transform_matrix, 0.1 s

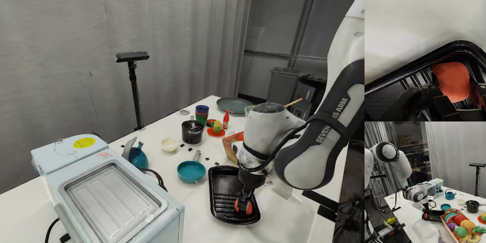R 476 82 34, 0 0 -100, -14 99 0, 38. Camera 365 543 561, 56 -68 -47, -77 -64 2
matrix: -0.990 -0.142 -0.001 0.476 -0.142 0.990 -0.002 0.082 0.001 -0.001 -1.000 0.034; gripper: 0.038

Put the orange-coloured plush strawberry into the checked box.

matrix: -0.990 -0.144 -0.002 0.476 -0.144 0.990 -0.002 0.075 0.002 -0.001 -1.000 0.062; gripper: 0.000
